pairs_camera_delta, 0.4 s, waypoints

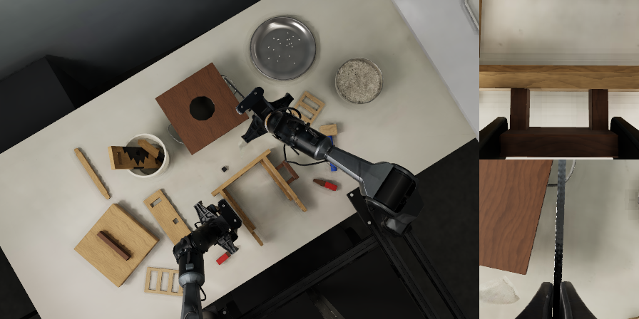R 52 -125 1215, -25 -26 93, 72 -69 0, 4. L -38 168 1260, 34 -17 93, 62 78 -7, 64. Camera 1331, 0 -10 -100

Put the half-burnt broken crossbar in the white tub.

R: position x=+9 y=-58 z=+16 rotation rx=-0.9 ry=+0.4 rz=+0.1 grip=-4 | L: position x=-4 y=-2 z=+0 rotation rx=+0.5 ry=-0.6 rz=-0.2 grip=+24
